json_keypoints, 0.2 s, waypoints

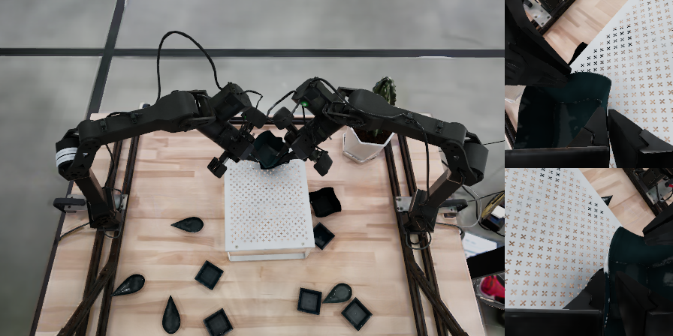R 95 -45 263, -23 66 -72, 59 68 44, 7. L 88 20 268, -16 -64 -75, -71 61 -36, 0. Camera -305 24 1040, 43 0 -90, 1 -100 0
{"right": {"points": [122.7, -123.7, 349.2, 87.3, -53.9, 257.2, 103.0, -35.7, 268.9]}, "left": {"points": [107.8, 96.7, 357.5, 81.1, 25.9, 263.8, 95.5, 13.6, 271.2]}}

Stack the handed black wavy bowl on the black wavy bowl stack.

{"right": {"points": [122.6, -123.8, 349.4, 89.4, -51.6, 258.9, 101.1, -38.0, 267.7]}, "left": {"points": [107.8, 96.9, 357.4, 81.3, 25.9, 263.8, 95.5, 13.8, 271.1]}}
